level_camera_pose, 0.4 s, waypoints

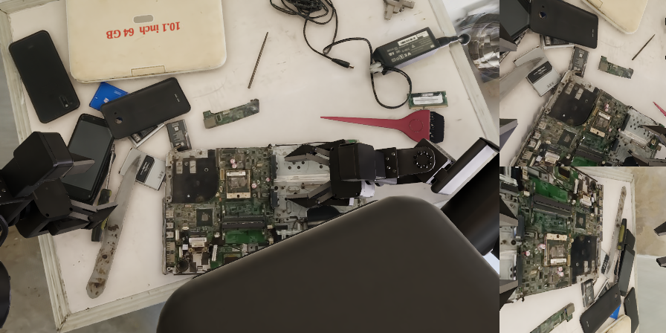R 73 712 123, -82 57 1, -4 -7 100, 54. L -222 645 97, 49 83 28, 51 -1 -86, 66. Camera 758, 0 98 19, 100 0 0
R518678281418557501496493600054 L444661274549583528551499414066

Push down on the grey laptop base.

L459663277543590504509500400050
